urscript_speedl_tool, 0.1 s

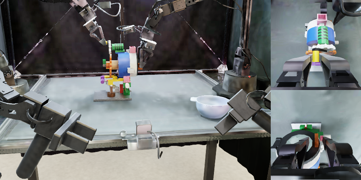R 25 215 1057, -34 94 -4, 10 -1 -99, 29. L -130 139 1098, 57 82 6, 10 1 -99, 9. Camera 369, 0 30 95, 100 0 0

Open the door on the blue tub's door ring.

speedl(in_tool([-0.001, 0.004, -0.002, 0.00, 0.00, 0.00]), a=5) # right
rq_move(139) # right
speedl(in_tool([0.000, 0.000, 0.000, 0.00, 0.00, 0.00]), a=5) # left
rq_move(255) # left
